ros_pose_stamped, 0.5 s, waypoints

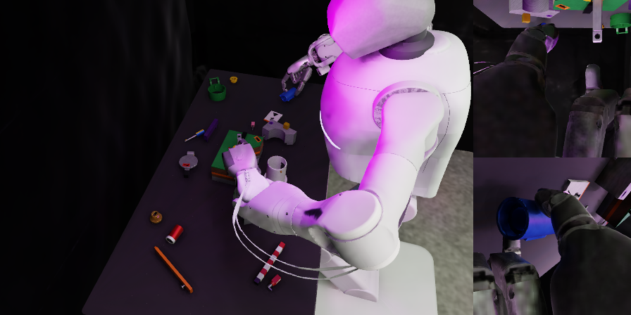R 288 -414 40, 3 55 -83, -85 46 26, 31, tips -50 -74 200, -47 -113 200, -28 -77 98, -6 -78 91, 12 -85 82. L 375 129 180, 13 -65 -75, 71 -47 53, 43, tips -51 71 198, -49 123 198, -26 79 99, -6 81 93, 13 87 83. Camera 227 890 994, 16 -67 -72, -97 -22 0
right_pose: {position: {x: 0.2876, y: -0.4144, z: 0.0401}, orientation: {x: -0.462, y: 0.839, z: 0.242, w: 0.154}}
right_gripper: {position: 0.0306}
right_thumb: {thumb_x: -0.0496, thumb_y: -0.0739, thumb_z: 0.2004}
right_index: {index_x: -0.0474, index_y: -0.1131, index_z: 0.1995}
right_middle: {middle_x: -0.0280, middle_y: -0.0771, middle_z: 0.0980}
right_ring: {ring_x: -0.0064, ring_y: -0.0776, ring_z: 0.0915}
right_little: {little_x: 0.0123, little_y: -0.0847, little_z: 0.0817}
left_pose: {position: {x: 0.3749, y: 0.1295, z: 0.1802}, orientation: {x: 0.852, y: 0.384, z: -0.080, w: 0.346}}
left_gripper: {position: 0.0427}
left_thumb: {thumb_x: -0.0510, thumb_y: 0.0709, thumb_z: 0.1978}
left_index: {index_x: -0.0491, index_y: 0.1228, index_z: 0.1978}
left_middle: {middle_x: -0.0263, middle_y: 0.0793, middle_z: 0.0991}
left_ring: {ring_x: -0.0061, ring_y: 0.0815, ring_z: 0.0935}
left_little: {little_x: 0.0128, little_y: 0.0866, little_z: 0.0831}

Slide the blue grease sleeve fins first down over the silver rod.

right_pose: {position: {x: 0.3901, y: -0.2636, z: 0.0654}, orientation: {x: -0.652, y: 0.733, z: 0.171, w: 0.093}}
right_gripper: {position: 0.0000}
right_thumb: {thumb_x: -0.0496, thumb_y: -0.0738, thumb_z: 0.2004}
left_pose: {position: {x: 0.3749, y: 0.1295, z: 0.1801}, orientation: {x: 0.852, y: 0.384, z: -0.079, w: 0.345}}
left_gripper: {position: 0.0450}
left_thumb: {thumb_x: -0.0509, thumb_y: 0.0713, thumb_z: 0.1978}
left_index: {index_x: -0.0489, index_y: 0.1223, index_z: 0.1977}
